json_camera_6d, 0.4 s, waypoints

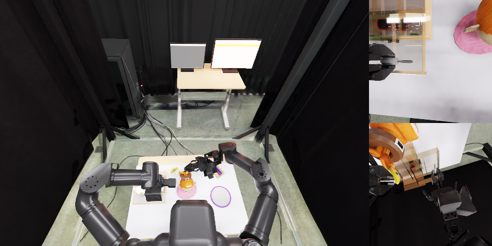R 13 302 1031, -90 39 17, -43 -80 -43, 0. L -182 464 1022, -2 73 68, 4 68 -73, 11. Camera 1211, 2 -68 -73
{"right": {"position": [0.013, 0.302, 1.031], "rotation": [0.034, 0.462, -0.886, -0.427, -0.795, -0.430], "gripper": 0.000}, "left": {"position": [-0.182, 0.464, 1.022], "rotation": [0.999, -0.018, 0.043, 0.044, 0.685, -0.727], "gripper": 0.011}}

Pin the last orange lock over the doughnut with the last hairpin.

{"right": {"position": [0.018, 0.322, 1.028], "rotation": [0.037, 0.461, -0.886, -0.427, -0.795, -0.431], "gripper": 0.000}, "left": {"position": [-0.182, 0.464, 1.022], "rotation": [0.999, -0.017, 0.043, 0.043, 0.684, -0.728], "gripper": 0.000}}
